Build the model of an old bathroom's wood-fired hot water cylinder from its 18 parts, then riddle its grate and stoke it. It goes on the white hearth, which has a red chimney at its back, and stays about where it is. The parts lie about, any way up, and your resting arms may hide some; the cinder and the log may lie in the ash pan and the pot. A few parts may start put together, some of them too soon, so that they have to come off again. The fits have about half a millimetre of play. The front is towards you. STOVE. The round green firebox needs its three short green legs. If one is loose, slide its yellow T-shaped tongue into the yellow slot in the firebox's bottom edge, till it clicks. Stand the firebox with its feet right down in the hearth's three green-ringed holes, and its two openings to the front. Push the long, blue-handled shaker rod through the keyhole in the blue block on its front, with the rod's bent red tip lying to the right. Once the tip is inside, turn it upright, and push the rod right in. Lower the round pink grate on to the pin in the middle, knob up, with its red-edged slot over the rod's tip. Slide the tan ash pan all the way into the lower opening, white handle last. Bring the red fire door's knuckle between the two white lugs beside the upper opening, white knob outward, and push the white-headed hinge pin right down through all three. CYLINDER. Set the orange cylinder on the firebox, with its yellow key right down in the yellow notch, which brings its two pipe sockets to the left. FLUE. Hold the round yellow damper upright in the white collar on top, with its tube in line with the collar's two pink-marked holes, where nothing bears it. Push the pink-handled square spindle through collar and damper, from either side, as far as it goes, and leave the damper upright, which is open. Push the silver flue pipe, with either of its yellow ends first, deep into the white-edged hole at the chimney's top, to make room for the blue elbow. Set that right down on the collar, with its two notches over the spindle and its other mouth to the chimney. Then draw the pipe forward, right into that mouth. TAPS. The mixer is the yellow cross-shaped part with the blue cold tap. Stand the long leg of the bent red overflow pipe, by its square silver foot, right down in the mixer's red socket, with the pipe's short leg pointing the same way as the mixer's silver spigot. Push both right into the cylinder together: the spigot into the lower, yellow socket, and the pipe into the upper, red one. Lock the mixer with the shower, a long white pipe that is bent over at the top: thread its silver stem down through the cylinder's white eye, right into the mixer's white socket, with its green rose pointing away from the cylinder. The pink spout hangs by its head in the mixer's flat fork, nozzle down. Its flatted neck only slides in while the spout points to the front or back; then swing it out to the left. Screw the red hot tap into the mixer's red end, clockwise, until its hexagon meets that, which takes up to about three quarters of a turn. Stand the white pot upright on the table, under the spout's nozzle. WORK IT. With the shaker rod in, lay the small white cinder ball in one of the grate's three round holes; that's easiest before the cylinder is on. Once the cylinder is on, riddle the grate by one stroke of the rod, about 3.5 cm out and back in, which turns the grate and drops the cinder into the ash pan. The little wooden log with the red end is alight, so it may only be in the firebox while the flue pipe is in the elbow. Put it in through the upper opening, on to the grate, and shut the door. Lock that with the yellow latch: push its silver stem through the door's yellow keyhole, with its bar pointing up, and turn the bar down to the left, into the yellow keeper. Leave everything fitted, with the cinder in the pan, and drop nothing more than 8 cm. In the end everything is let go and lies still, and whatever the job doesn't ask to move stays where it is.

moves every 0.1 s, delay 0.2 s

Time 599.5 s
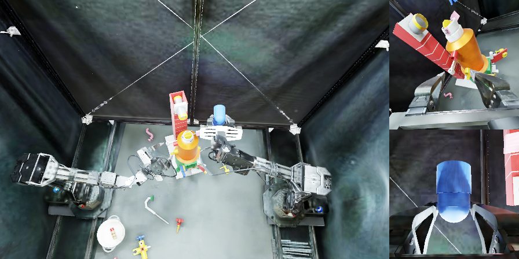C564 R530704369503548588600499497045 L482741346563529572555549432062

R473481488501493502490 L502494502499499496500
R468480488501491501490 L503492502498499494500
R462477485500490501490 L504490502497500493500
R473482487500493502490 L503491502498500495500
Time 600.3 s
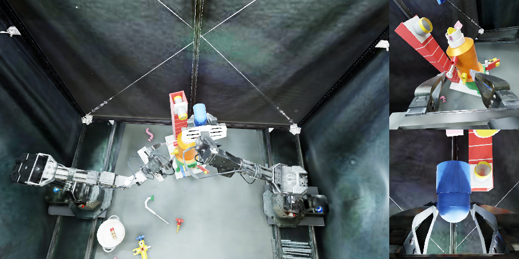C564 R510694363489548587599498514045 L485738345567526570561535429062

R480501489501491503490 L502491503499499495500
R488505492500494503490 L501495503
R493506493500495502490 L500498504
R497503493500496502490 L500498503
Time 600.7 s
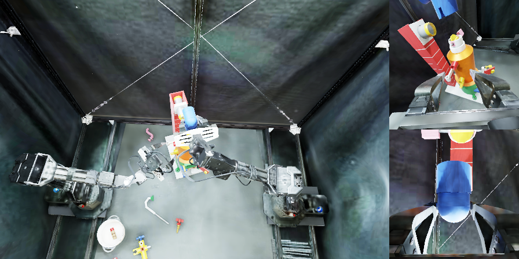C564 R502696360479548585597499524045 L486735344569522569563527427062

R498501494500496503490 L500498503
R498500494500496503490 L500499504
R498499494500497503490 L499500503501499501500
R498499495500497503490 L499500503
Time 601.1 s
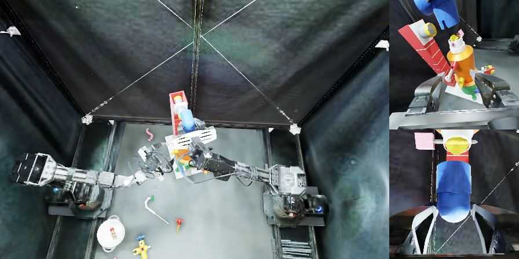C564 R500700360477548584596498527045 L486735344569522568563526427062

R499496496501498502490 L500500503
R499494497 L499500503
R501492498 L499500503
R500492497 L500500502
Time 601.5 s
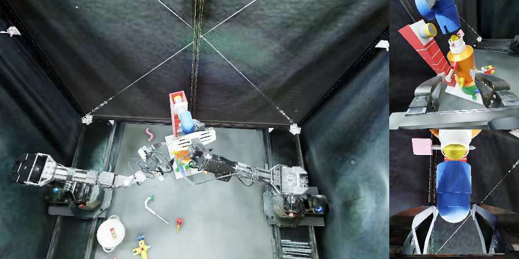C564 R500702360475548584596499529045 L486735344569522569564526427062

R500493497 L499500503
R500492497 L500500503
R500492497 L500500503
R500491497 L500500502
R500492498 L500501503
R500491496 L500501503
R500492497 L500500503
R500492497 L500500502
R500492497 L500501503
R500492497 L500501503
R500492497 L499501503
R500492497 L500500503
R500494498 L500501503
R500495498 L500500503
R500496499 L500500503
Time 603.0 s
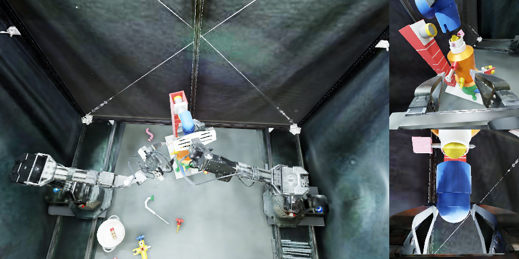C564 R500702359474548584595499530045 L486734344569522569564526428062

R500496499 L499500503
R500496499 L500501502
R500497499 L500500503
R500496498 L500500503
R500497499 L500501503
R500496499 L500501503
R500496499 L500500503
R500497499 L500501503
R500497500 L500501503
R500497500 L500500503
R500497499 L500501502
R500497500 L500501502
R500497500 L499501503
R500497499 L500500503
R500500499 L500501503
R501503498 L500501503
R500509497 L500500503
R500511498 L500500502
R499510499 L500500503
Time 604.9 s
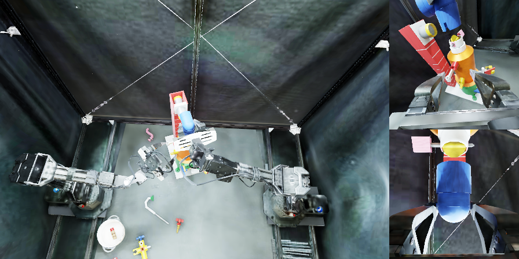C564 R500702359473547584595500530045 L486734344569522569564526428062

R499509500501500500490 L500501503
R500508500 L500501503
R500508499 L500501503
R500506500 L500501503
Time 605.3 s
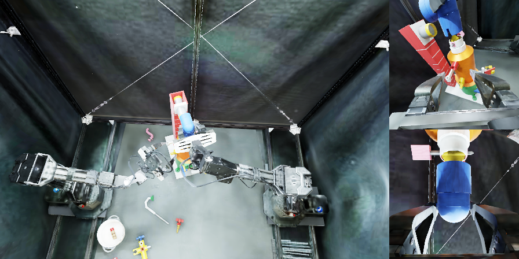C564 R500704359473547584595501530045 L486734344569522569564526428062

R499505501 L500500503
R499503501 L500501502
R500503501 L500501503
R501502501 L500501503
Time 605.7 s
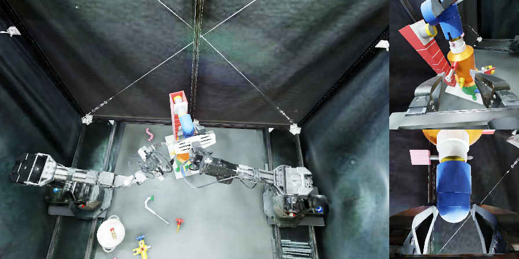C564 R499706358473546585595501530045 L486734344569522569564526428062

R501502502 L500501502
L500501502
R501502501 L500501503
R501502501 L500501503
L500501502
L500501502
L500501503
L500501503
L500501503
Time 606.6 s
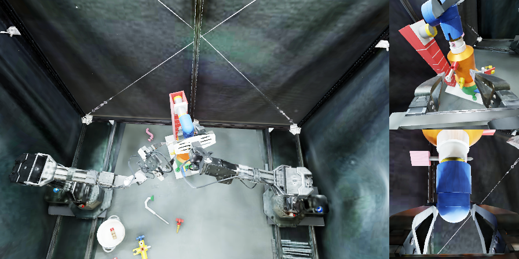C564 R499706358473546585595500530045 L486734344569522569564526428062

L500501502
L500500503
L499501503
L500501502
L500501502
R499503500500500499508 L500501502
R499505501 L500501502
R499505502 L500501502
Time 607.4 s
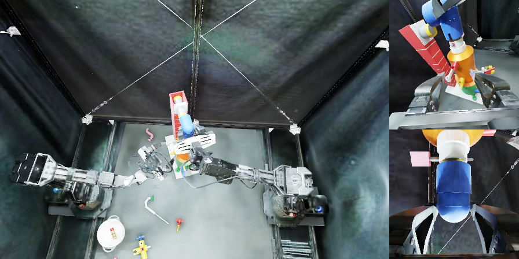C564 R499707358473546585595500530045 L486734344569522569564526428062

R499507503 L500501503
R500506503
R500506503
R502502503
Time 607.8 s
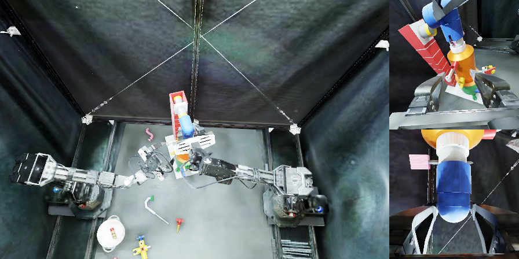C564 R499708358473546584595500530045 L486735344569522569564527428062

R503500502500501501500
R503502502
R502503502
R500503501
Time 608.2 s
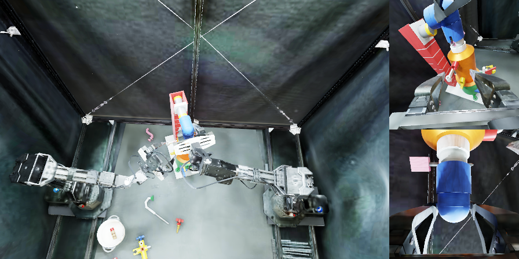C564 R499709358473546585595500530045 L486735345569522569564527428062

R499503500
hold
R499502501
R499502501
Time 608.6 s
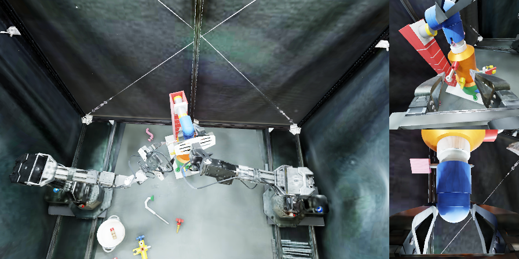C564 R500709359473546585595501530045 L486735345569522569564527428062

R499502500
R499502500
R499502500
R499502500
R499502501
R499502501
R499502500
R499502500
R499502501
R499502500
R499503500
R500503500500499500500
R500505500
R500505500
R500505500
R500505500
